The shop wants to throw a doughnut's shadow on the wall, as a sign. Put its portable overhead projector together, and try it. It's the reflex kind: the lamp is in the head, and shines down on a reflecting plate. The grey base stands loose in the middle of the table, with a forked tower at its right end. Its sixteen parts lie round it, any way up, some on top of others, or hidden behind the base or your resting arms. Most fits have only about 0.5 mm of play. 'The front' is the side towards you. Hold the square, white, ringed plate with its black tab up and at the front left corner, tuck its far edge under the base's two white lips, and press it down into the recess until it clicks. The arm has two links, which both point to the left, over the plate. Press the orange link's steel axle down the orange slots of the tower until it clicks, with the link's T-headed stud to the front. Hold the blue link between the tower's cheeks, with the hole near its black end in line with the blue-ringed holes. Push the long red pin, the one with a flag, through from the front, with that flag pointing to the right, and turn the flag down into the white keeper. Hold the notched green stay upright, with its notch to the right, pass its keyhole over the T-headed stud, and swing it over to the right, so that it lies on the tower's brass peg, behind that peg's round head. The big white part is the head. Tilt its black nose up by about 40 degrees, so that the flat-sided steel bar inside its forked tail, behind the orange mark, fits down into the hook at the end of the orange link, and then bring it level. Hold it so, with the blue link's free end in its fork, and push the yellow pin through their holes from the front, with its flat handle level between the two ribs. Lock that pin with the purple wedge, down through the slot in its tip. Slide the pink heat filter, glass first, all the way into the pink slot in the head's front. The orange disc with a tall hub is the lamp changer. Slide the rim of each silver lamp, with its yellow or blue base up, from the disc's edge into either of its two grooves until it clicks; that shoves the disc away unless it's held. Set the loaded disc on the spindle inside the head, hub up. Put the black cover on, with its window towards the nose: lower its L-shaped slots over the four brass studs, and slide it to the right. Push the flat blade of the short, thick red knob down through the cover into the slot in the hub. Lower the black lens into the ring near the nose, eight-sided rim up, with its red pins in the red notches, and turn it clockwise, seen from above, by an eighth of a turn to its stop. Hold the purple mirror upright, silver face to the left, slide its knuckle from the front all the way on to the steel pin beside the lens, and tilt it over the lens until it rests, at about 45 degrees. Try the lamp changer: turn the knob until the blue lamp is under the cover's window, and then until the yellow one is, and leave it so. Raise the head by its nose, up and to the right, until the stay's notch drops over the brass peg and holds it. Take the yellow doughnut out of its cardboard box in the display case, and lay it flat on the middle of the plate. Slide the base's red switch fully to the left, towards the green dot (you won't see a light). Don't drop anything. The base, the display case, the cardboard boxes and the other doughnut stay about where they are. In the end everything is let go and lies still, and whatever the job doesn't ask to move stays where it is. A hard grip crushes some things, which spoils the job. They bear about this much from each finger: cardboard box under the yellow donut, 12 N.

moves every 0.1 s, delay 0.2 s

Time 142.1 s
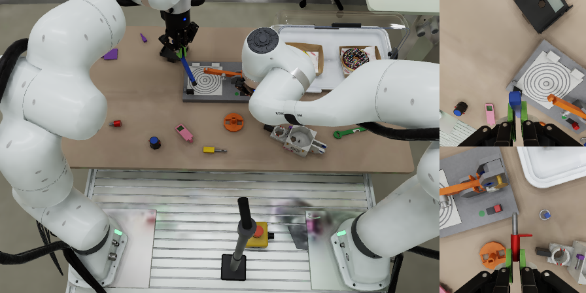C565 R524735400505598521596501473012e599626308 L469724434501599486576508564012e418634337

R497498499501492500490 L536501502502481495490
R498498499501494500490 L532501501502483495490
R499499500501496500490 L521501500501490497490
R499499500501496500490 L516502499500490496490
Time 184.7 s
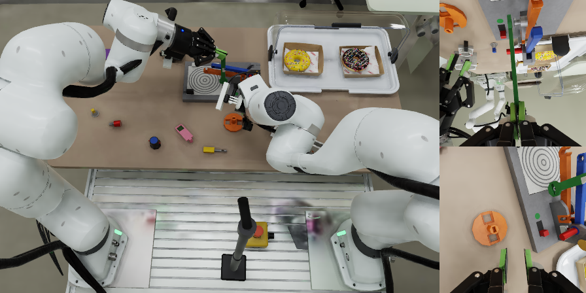C565 R518743395486586549529456585027e591627292 L500715426587550500502496600006e408629325

L500500507
L500499507
L500500506
L500500504
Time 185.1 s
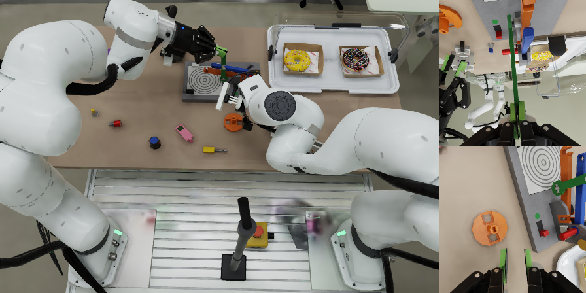C565 R518743395486586549529456585027e591627292 L500715428587549500502496600006e409629327

L499500502
hold
hold
hold
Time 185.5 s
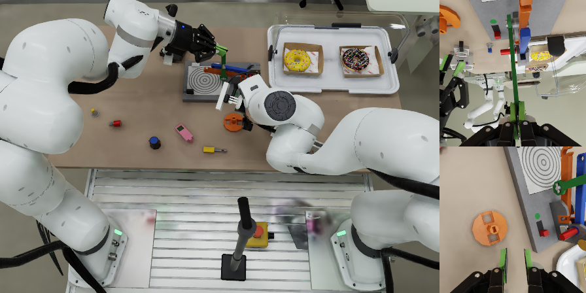C565 R518743395486586549529456585027e591627292 L501715429587549500502496600006e410629327

hold
hold
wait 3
L508501500500500507494
L517502500500500515494
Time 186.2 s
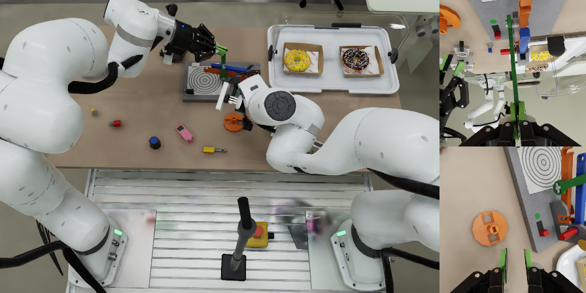C565 R518743395486586549529456585027e591627292 L500714429587549500502496600006e410629328

L524502499500500519494
L523504499500500518494
L519507500499500517494
L521507500500499518494
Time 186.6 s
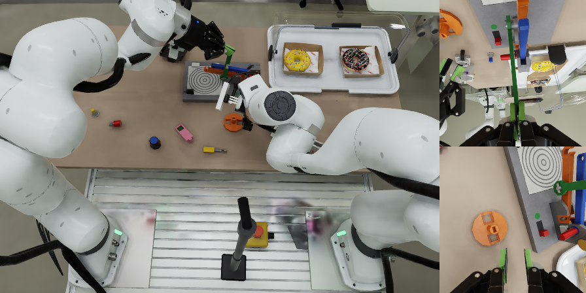C565 R518743395486586549529456585027e591627292 L507715429575566500503496600006e412630327

L521508500500499518494
L520509499500500518494
L519511500499500518494
L518511500499500518494
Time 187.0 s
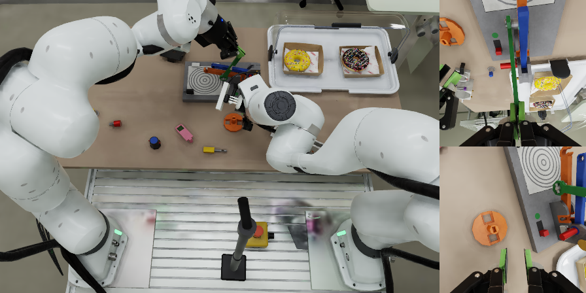C565 R518743395486586549529456585027e591627292 L515718429556583501504496600006e418632330

L517513500500500518494
L517513500500500518494
L516515500500499518494
L515515500500499518494
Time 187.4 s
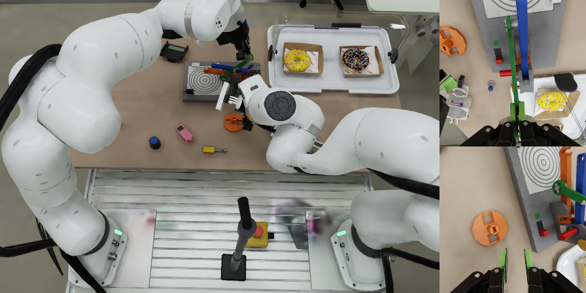C565 R518743395486586549529456585027e591627292 L522724428530595501505497600006e429638336

L509509500500500511494
L507508500500500510494
L505508500500500510494
L508511499500500512494
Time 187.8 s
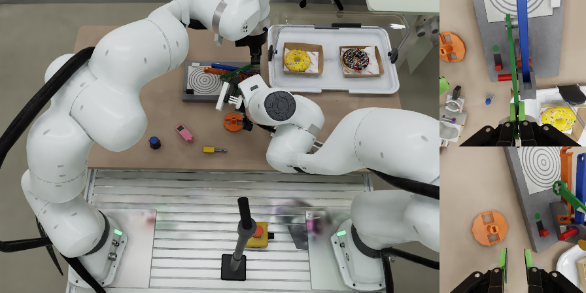C565 R518743395486586549529456585027e591627292 L526729428513599502505497600006e437644340

L506507499500500506494
L503504500499500504494
L503503499500500505494
L504507499500500507494
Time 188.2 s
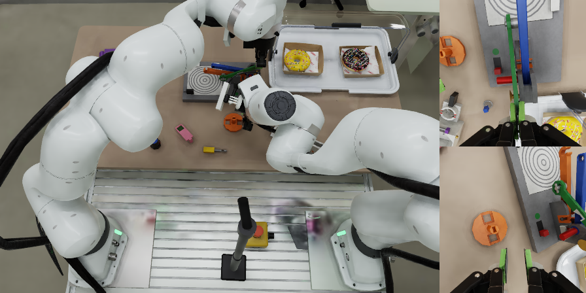C565 R518743395486586549529456585027e591627292 L528732429501600502505498600006e444651343

L505508499500500507494
L504506499500500506494
L504505499500500506494
L503503499500501503494
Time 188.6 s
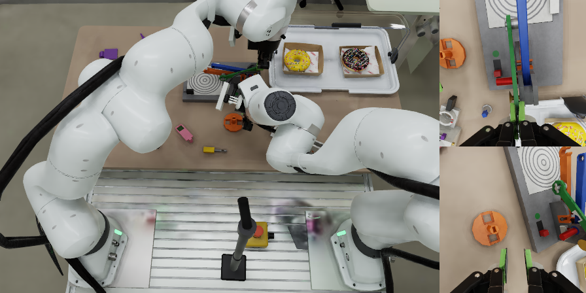C565 R518743395486586549529456585027e591627292 L529735429492600502505498600006e448654345

hold
hold
hold
hold
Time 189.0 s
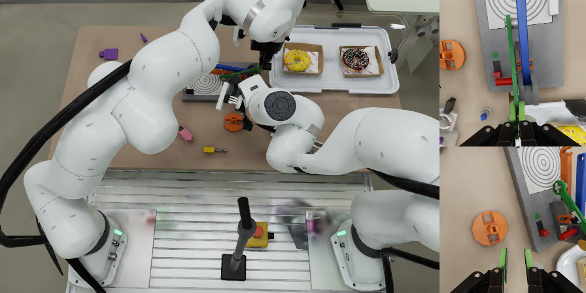C565 R518743395486586549529456585027e591627292 L530736429488599503505498600006e450658346

hold
L501500499500500500514
L501499499500500500510
L501500499500500500510
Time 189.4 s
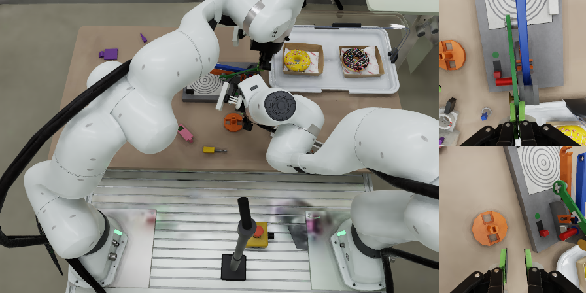C565 R518743395486586549529456585027e591627292 L530736428488599503506498600006e450657346

L499500499
hold
hold
hold
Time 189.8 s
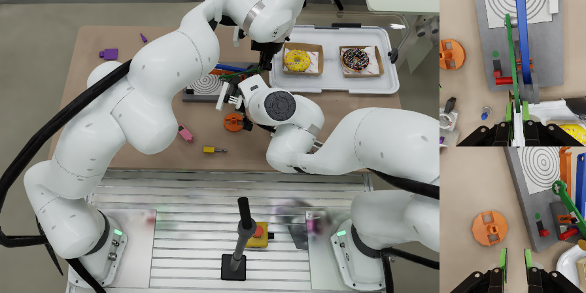C565 R518743395486586549529456585027e591627292 L530736428489599503506498600016e450657345

hold
R507497500500502500500 L500500500500500500540
R514494501499504501500 L500500500500500500540
R525489501498506503500 L500500500500500500540
R530486500498507504500 L500500500500500500540
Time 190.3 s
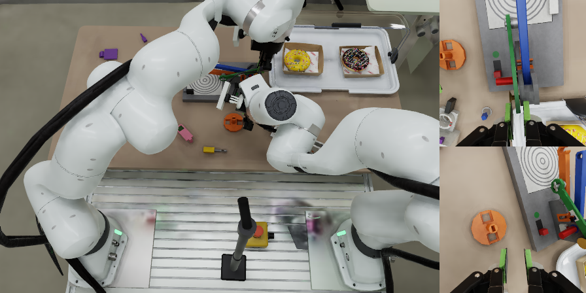C565 R519743395487586549531457585027e592627291 L530736428488599503506498600022e450657345

R534486500498507504500 L500500500500500500540
R532486499498507504500 L500500500500500500540
R532486500497507504500 L500500500500500500535
R532486500497507503500 L500500500500500500526
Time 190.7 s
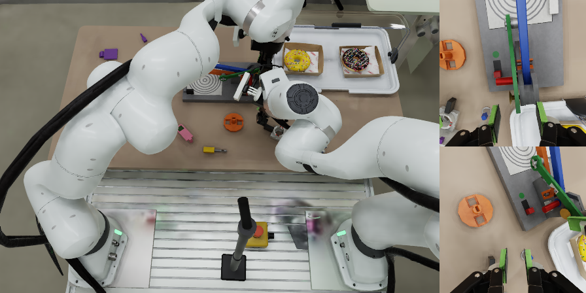C565 R533737396487587548543461581027e600628282 L530736428488599503506498600061e450657345

R532486500497507503500 L500500500500500500517
R531486500497507504500 L500500500500500500509
R532487500498507504500
R531487499498507504500
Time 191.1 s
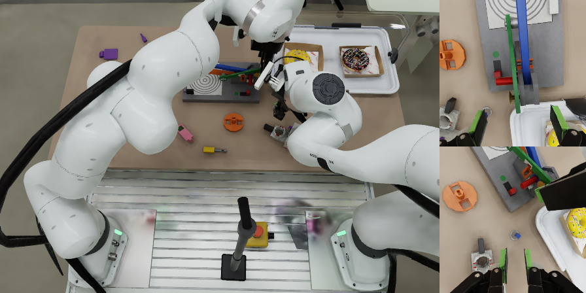C565 R547731396488588547555467577027e608630273 L530736428488599503506498600087e450657345

R531487499498507504500
R532486500497507504500
R532486501497507504500
R532486501497507504500
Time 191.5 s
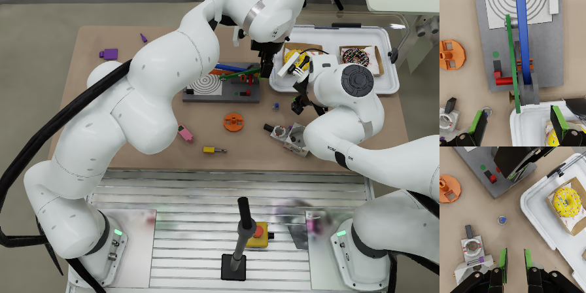C565 R558727396488588546564471572027e613633266 L530736428488599503506498600087e450657345

R531486501498507504500
R532487500498507503500
R532487500498507503500
R532487500497507503500
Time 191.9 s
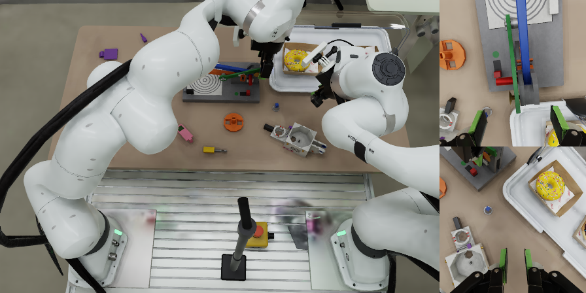C565 R571721397488589544573478565027e616637259 L530736428488599503506498600087e450657345

R531486501497507504500
R531485501497507504500
R531485501498507503500
R531486501498507503500
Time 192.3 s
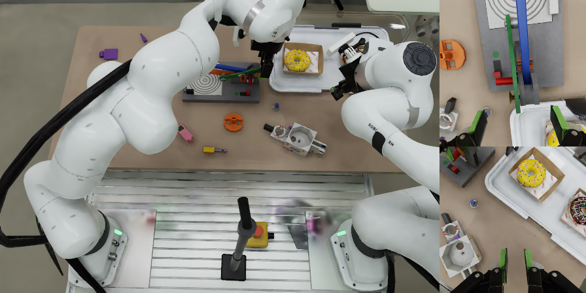C565 R585716397489590542581484556027e615641254 L530736428488599503506498600087e450657345

R532486501498507503500
R532486501498507503500
R518491500499504502500 L501492500
R504497499 L502485499
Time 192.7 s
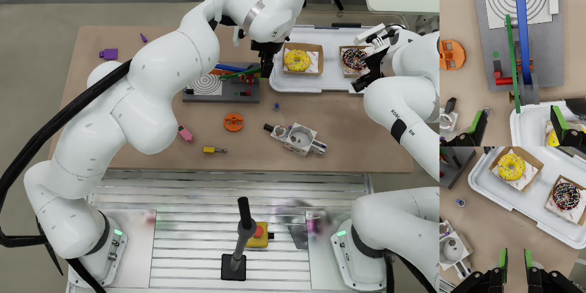C565 R598710398489590541588489547027e613642251 L530736428488599503506498600087e450657345

R497501499 L506479492499501498500
L510480484497503496500
L513490475496506492500
L513500471495507490500
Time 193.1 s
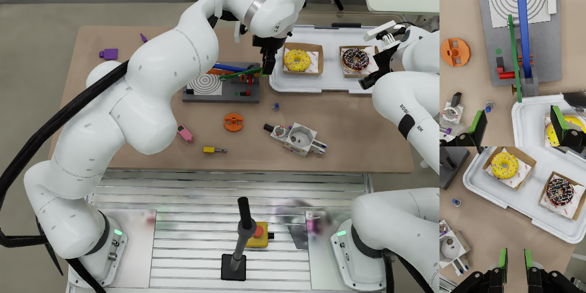C565 R601709397489591541589490545027e612642251 L532729426490600502507499600087e449656345

L513509469496507489500
L514509469496507490500
L514508469496507489500
L514509470496507489500
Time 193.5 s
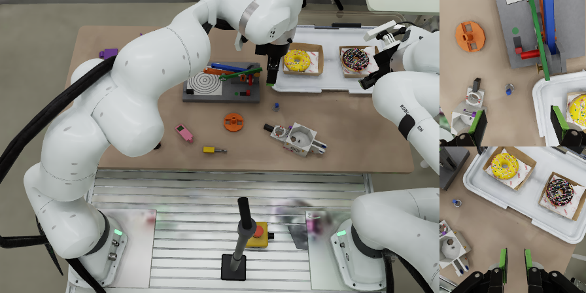C565 R601709397489590541589491545027e612642251 L538729413505600495518504598087e444648340

L512510471497507489500
L513509470497507489500
L514508469497507488500
L513508470497507488500
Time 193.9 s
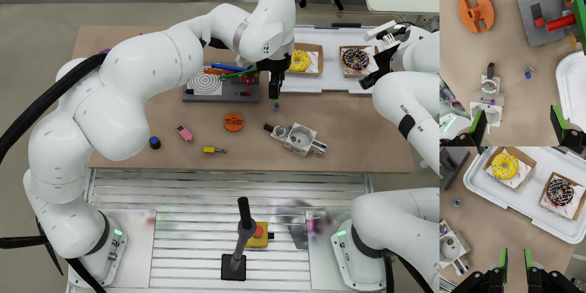C565 R601709397489590541589491545027e612642251 L544732400519597488530506595087e439643336

L513510471498507488500
L514510470498507488500
L507506483499503493500
L506505486499503494500
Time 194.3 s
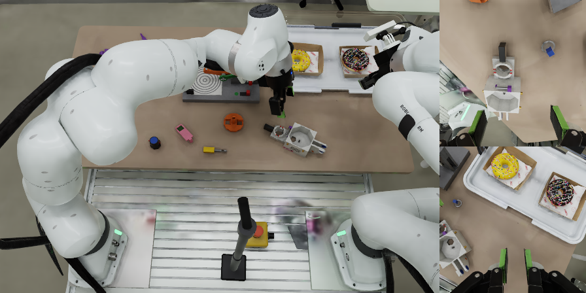C565 R601709397489590541589491545027e612642251 L549735389532593482539505592087e436640333

L507505486499504494500
L509508482499504492500
L504506490500502495500
L502505495
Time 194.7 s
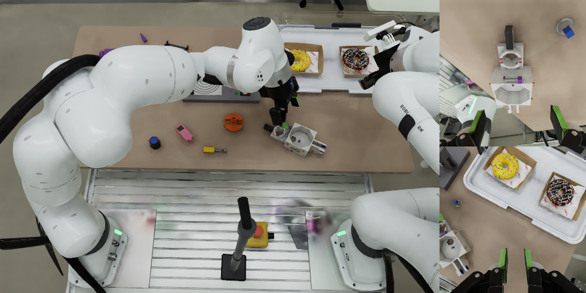C565 R601709397489590541589491545027e612642251 L553739380540589478545502589087e435638331

L502507497500500499500
L504510496
L504509497500501498500
L503506498
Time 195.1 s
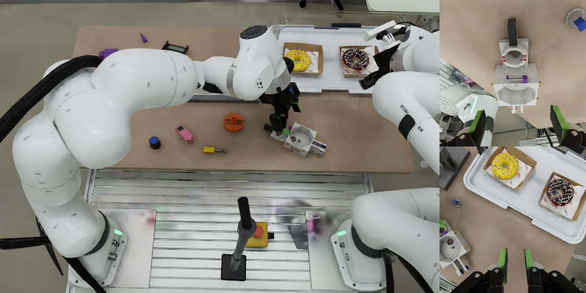C565 R601709397489590541589491545027e612642251 L554741378542588477546501589087e435639331

L503506498
L503507498500500499500
L503506498
L501503499
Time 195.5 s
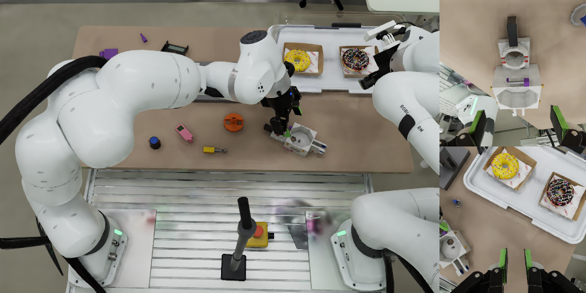C565 R601709397489590541589491545027e612642251 L555743377543587476547501588087e436639332

hold
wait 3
L505510498500500498500
L509517496
L511521496501501499500
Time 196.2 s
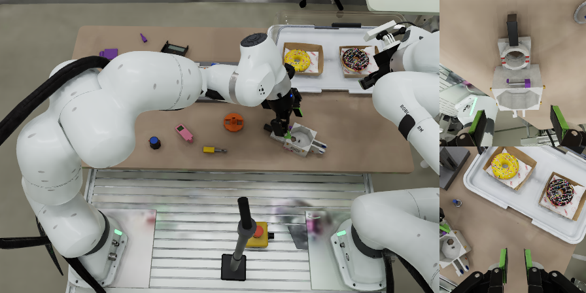C565 R601709397489590541589491545027e612642251 L556745377544587476547501588087e437640332

L507511499
L505505500
L504507499
L505510498
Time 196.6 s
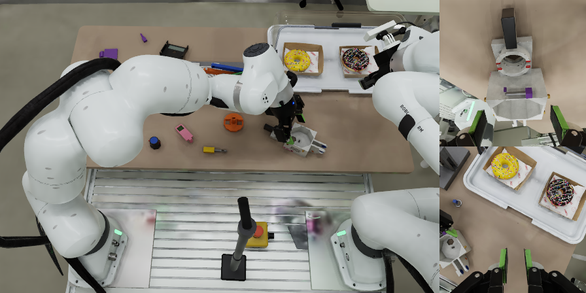C565 R601709397489590541589491545027e612642251 L559750375545586477548499588087e440642334

L506508499
L504505499
L504506499
L505507498
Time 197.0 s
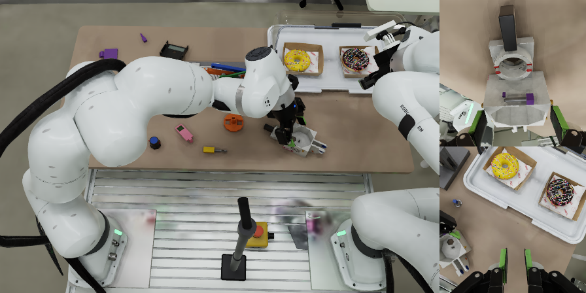C565 R601709397489590541589491545027e612642251 L560753375544587477548499588087e442644334

L505506499
L503503500
hold
hold
